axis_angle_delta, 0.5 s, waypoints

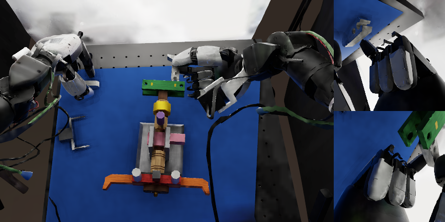R 586 -14 89, 69 72 -3, -2 7 100, 11, tips 47 92 64, 49 54 69, 27 75 4, 40 74 -11, 54 71 -26. L 592 186 18, 0 -77 -64, 100 0 0, 34, tips 29 -106 72, 29 -48 75, 13 -73 13, 26 -76 -3, 41 -77 -15. Camera 174 17 684, 46 -1 -89, -2 -100 0

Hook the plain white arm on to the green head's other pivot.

right position: 0.1 -0.1 0.0; rotation: 0.95 -0.08 -0.31 1.0; gripper: 0.0; thumb: 0.0 0.0 0.0; index: 0.0 0.0 0.0
left position: 0.0 0.1 -0.8; rotation: 0.77 0.63 0.07 0.8; gripper: 0.0; thumb: 0.2 1.3 -0.4; index: -0.1 -1.0 -0.4; middle: 0.0 0.0 0.0
